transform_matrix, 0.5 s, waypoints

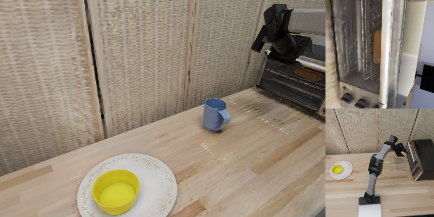R 351 -367 250, 4 -86 -51, 3 -51 86, 49. Camera -2 468 497, 71 -48 -52, -55 -84 2
matrix: 0.999 0.031 0.036 0.351 0.047 -0.513 -0.857 -0.367 -0.008 0.858 -0.514 0.250; gripper: 0.049

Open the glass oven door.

matrix: 1.000 0.017 0.018 0.355 0.024 -0.478 -0.878 -0.441 -0.006 0.878 -0.478 0.221
